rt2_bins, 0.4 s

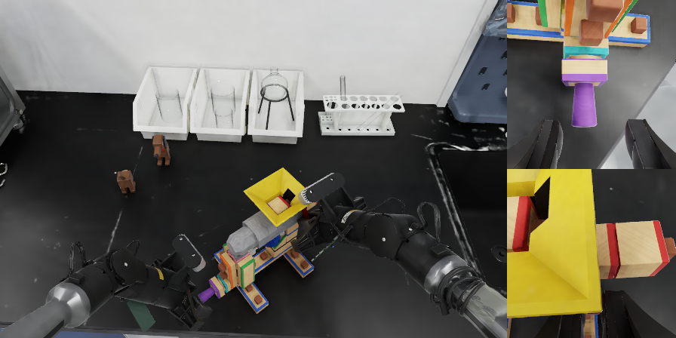R 388 -65 163, 55 44 -71, 64 -77 1, 9. L 258 145 67, 17 -48 -86, -76 -62 20, 40. Camera -1 24 766, 65 3 -76, 5 -100 0

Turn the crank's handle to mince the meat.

0 128 129 128 129 128 128 255 133 125 129 129 117 130 150
